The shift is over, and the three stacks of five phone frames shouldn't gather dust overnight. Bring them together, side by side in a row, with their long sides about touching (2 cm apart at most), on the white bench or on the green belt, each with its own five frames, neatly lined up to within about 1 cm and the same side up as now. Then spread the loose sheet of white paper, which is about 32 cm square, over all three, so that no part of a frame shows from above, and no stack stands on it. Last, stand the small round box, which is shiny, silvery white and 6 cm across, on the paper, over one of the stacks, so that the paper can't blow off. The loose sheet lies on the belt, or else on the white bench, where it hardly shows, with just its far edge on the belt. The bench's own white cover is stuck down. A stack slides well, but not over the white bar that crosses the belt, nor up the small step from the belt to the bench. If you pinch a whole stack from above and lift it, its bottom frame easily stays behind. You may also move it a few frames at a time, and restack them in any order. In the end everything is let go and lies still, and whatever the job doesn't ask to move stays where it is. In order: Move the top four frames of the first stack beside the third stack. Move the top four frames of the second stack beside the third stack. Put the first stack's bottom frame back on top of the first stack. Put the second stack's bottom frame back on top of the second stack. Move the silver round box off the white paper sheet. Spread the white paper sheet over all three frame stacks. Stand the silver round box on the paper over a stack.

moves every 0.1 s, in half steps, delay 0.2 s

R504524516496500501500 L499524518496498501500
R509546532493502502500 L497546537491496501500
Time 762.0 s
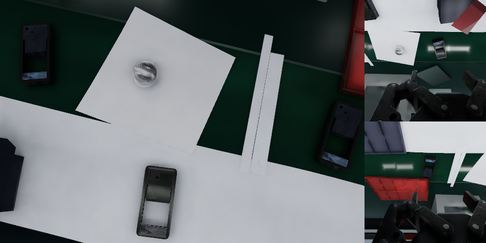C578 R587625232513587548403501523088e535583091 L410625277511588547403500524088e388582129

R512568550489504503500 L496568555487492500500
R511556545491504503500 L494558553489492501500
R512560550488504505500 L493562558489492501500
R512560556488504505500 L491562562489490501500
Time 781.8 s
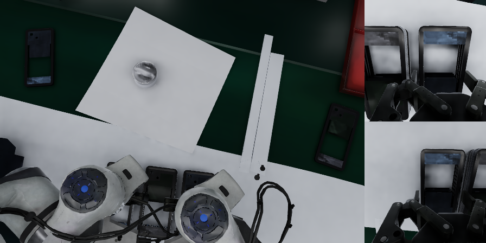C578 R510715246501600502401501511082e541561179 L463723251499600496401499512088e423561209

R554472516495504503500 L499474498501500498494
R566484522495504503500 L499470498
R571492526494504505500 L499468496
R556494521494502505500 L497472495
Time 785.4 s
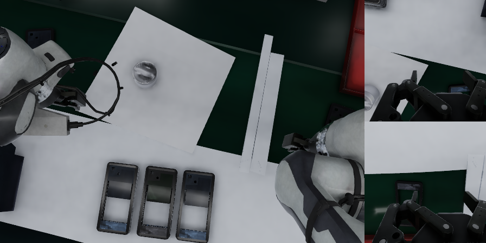C578 R578708277503600502405503531089e558566189 L425706306498600498400498500088e412564221

R551514539496502507500 L460526596495494496500
R542514534495500509500 L468526582497496495500
R544516534495502509500 L467528586497496495500
R548516536497502510500 L467528588497496495500
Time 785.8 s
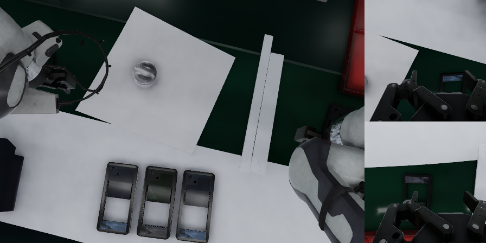C578 R585707280504600501405503532089e560568192 L419706316498600497400498498088e412567227

R553516539498502508500 L462528597497494495500
R543516532498500508500 L470528583497496495500
R543518532497500510500 L467530586497496495500
R542522534497502510500 L467532588497496495500
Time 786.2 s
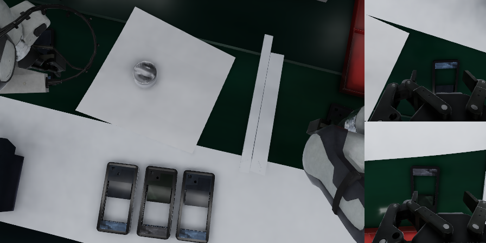C578 R592707284504600501406503534089e562570195 L413706326498600498400498496088e411570233

R544522534497502510500 L465532594497496495500
R536522532497500510500 L471534581497496495500
R529536528497500510500 L479548569497498495500
R520544523497498510500 L489560555497498495500
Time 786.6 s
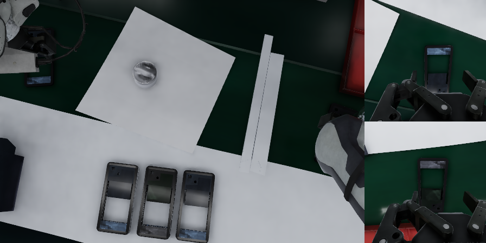C578 R598708286504600501407503536089e564572197 L407706336498600497400497493088e410575238

R515550519497498510500 L494564546497498495500
R511550518498498508500 L500566535497500495500
R507546519500498508500 L504562528498500493500
R505542518500498508500 L505556525498500493500
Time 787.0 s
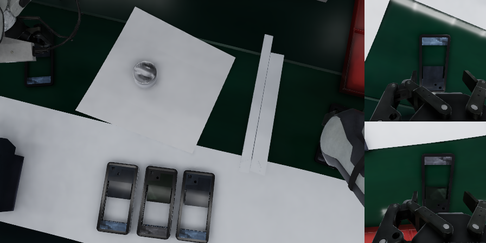C578 R600712287504600500407503536089e566575201 L404710341497600497400497492088e410579243

R503538518501498509500 L506552523500500494500
R504536516502498507500 L508550523500500494500
R504536516502498507500 L508550523502500492500
R504536516502498507500 L508550523502500492500
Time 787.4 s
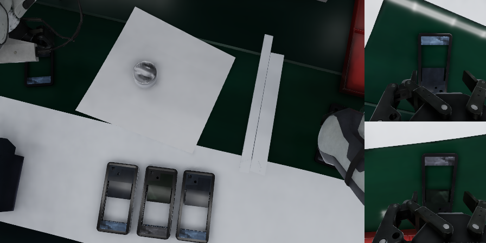C578 R601716288503600499407504536089e566577203 L404714341497600495400496492088e410582246

R504530516502498507500 L508546523502500492500
R504526516501498509500 L508542523502500492500
R502520515501498509500 L508536523502500492500
R502518515501498509500 L509534524502500492500
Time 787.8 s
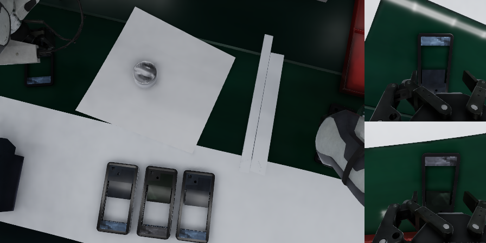C578 R601718288504600499407504536089e566578204 L404716341497600495400497492088e410583247

R502516515501498509500 L509532524502500492500
R502516515501498509500 L510532522502500492500
R502516513502498507500 L507532519
R501514509 L504526514
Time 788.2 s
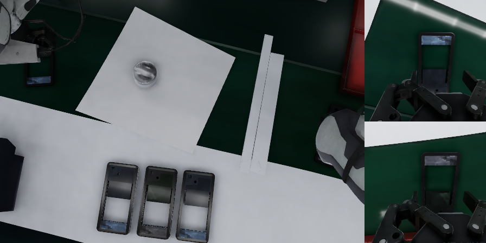C578 R601719288502600500407502536089e567579205 L404717342499600495400499492088e410584248

R498508506 L501514509
R495502503 L501502502
R496496501 L502492501
R497494497 L501490496
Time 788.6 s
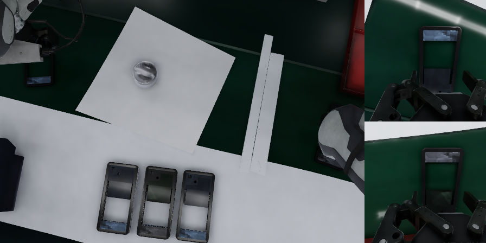C578 R602721290500600500407500536089e568581206 L405721344500600496400500492088e410587250

R497494495 L502490494
R499494496 L500492492
R499494496 L500492492
R499494496 L500492492
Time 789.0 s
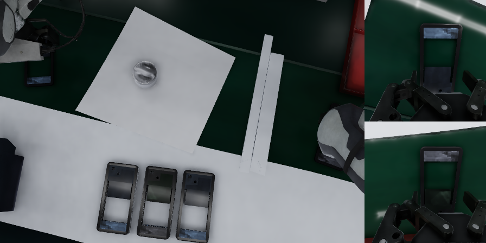C578 R601721290500600500407500536089e568581207 L405721345500600496400500492088e410587251

R499494496 L500494492
R499494496 L500494492
R499494496 L501496490
R498496493 L501498490
R498496493 L500498487
R498498493 L501500490
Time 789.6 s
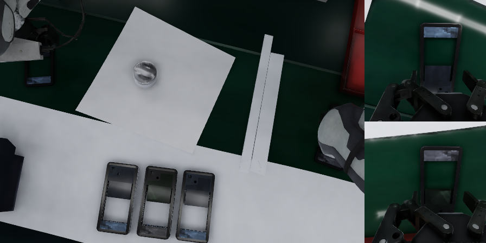C578 R601721290500600501407500536089e568581206 L405720345500600497400500492088e410587250

R498500493 L500500494
R499500496
hold
hold
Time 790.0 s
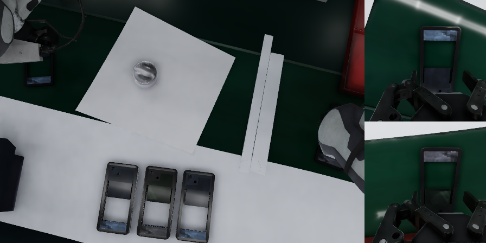C578 R601721290500600500407500536089e568580206 L405720344501600496400500492088e410586250

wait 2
R501508502 L501506502
R503514505 L501512502
R505520506 L501518502
R504524507 L499524504
R504524507 L498522506
R503528505 L499524504
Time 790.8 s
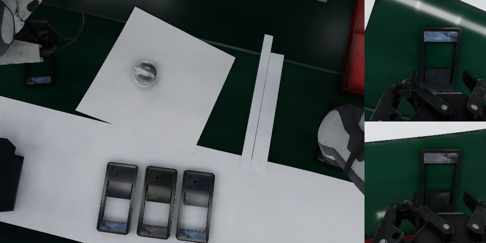C578 R601721289500600500407500536089e568580206 L405721343501600495400500492088e410586250

R501530502 L498526501
R501530502 L498528499
R503526505 L499526504
R503522509 L497522510
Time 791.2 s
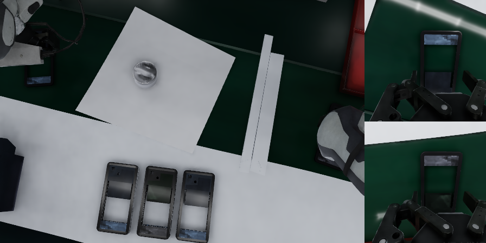C578 R601722288499600499407500536089e568580206 L405722341501600494400500492088e410586250

R503520511 L498518514
R504518514 L497516516
R504518514 L497516516
R503518511 L497516516
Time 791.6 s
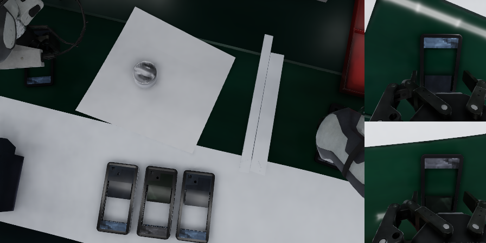C578 R600723287500600499407500536089e568581206 L405722340501600494400500492088e410586250

R501514511 L498516512
R501508509 L499514510
R501500509 L500510508
R501496509 L500504506
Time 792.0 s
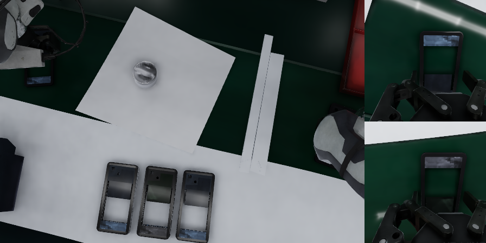C578 R601725288500600500407500536089e568582207 L405724342500600496400500492088e410587250

R503496505 L500500506
L500496506
L500496506
R499500498 L501498504
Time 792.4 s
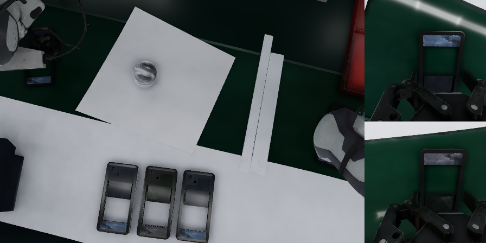C578 R601725289500600501407500536089e568582208 L405725342500600496400500492088e410587251

R497500497
hold
hold
hold
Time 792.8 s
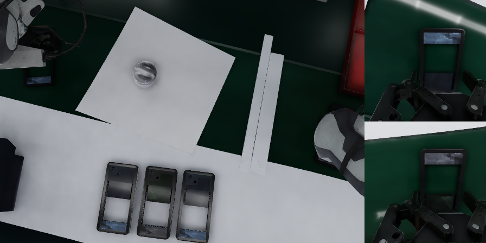C578 R601725289500600501407500536089e568582208 L405724343500600497400500492088e410587251

hold
hold
hold
hold
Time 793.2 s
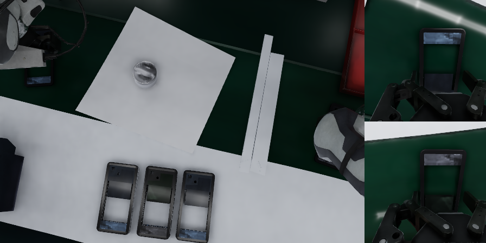C578 R601725289500600500407500536089e568582208 L405725343500600496400500492088e410588251

R500500500
R500502500 L500500500
R500502500498500499460 L500500500500500500460
R500502500498500499460 L500500500500500500460
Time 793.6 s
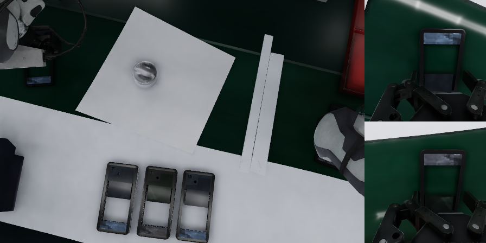C578 R601725289500600500407500536089e568582208 L405725342500600496400500492088e410588251

R500502500500500500460 L500502500500500500460
R502502501501500498460 L498502499500500500460
R502502501501500498460 L498502499500500500460
R502502501501500498460 L498502499500500500460
